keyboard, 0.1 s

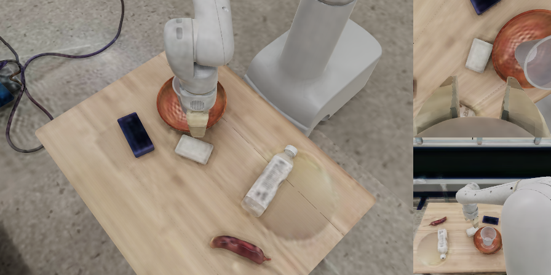R -17 725 420, -2 100 -3, 4 4 100, 79. Camera 888, 0 89 45, 100 0 0

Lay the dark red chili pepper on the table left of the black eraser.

> d1 f20 s6 e6 x1
